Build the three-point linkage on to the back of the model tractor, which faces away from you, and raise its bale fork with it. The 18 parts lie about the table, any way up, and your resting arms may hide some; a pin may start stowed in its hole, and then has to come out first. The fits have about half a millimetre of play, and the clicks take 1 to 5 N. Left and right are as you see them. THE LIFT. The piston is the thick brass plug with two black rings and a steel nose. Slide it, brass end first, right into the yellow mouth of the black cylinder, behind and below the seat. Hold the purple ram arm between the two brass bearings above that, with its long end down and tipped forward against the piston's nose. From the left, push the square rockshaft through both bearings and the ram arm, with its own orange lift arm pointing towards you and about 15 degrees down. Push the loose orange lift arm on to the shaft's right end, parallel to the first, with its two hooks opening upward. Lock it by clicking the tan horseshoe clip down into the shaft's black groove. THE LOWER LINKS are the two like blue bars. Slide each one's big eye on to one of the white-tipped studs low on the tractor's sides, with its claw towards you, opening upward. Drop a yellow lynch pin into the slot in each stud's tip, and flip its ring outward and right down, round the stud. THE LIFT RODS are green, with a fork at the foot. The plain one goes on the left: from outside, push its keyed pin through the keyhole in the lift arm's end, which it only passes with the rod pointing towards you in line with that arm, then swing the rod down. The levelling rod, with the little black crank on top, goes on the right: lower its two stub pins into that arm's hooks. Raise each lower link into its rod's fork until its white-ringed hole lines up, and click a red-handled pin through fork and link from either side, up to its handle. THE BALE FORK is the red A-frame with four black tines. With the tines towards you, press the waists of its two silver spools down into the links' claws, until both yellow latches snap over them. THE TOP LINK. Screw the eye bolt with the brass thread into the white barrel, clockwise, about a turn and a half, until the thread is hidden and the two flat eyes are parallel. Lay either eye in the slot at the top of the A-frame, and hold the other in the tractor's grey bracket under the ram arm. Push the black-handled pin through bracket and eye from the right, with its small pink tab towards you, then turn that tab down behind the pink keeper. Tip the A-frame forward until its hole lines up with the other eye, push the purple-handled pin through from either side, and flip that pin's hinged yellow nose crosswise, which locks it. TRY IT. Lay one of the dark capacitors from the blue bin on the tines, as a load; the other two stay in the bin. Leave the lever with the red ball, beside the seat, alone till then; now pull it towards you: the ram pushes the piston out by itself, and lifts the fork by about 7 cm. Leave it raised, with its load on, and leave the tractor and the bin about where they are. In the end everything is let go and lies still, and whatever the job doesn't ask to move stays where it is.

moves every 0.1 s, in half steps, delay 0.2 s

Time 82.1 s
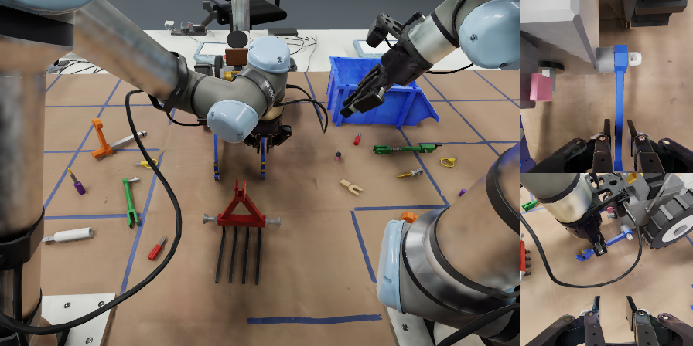C544 R545592389445581519531499595034 L501632402498595532600501504021

R567524513505484484489 L497464488500502498500
R603536521509478476490 L491444482
R645550529512466467493 L465424470500516496500
R675560533512460461500 L440412461500530494500
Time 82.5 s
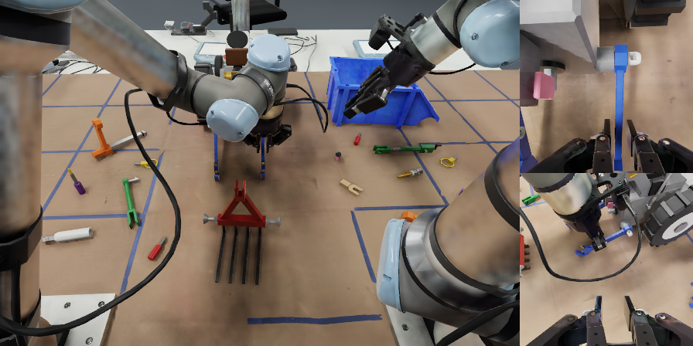C544 R550594390448583518527497596022 L501630401498595532600501504021

R696568536512452457500 L396406453503550490500
R708572539510450454500 L363404447505568486500
R716574539508446452500 L335406443509580482500
R718574539506444452500 L317406438513590481500
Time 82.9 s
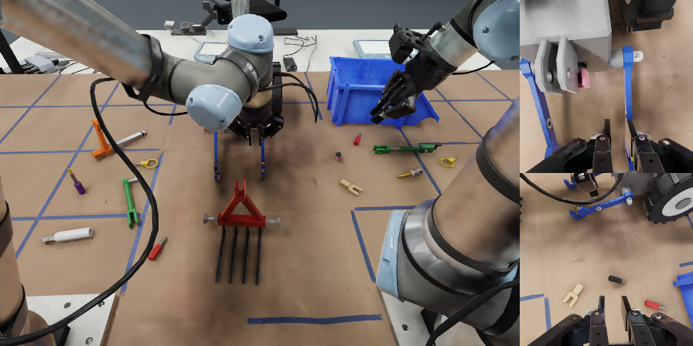C544 R568600393458589515512489599022 L494621397504595531600499493021

R720576539504444454500 L307408438517594479500
R722576540502442454500 L301408436521596479500
R722576542498442456500 L299408434527596477500
R722574542496442456500 L299408434531594478500
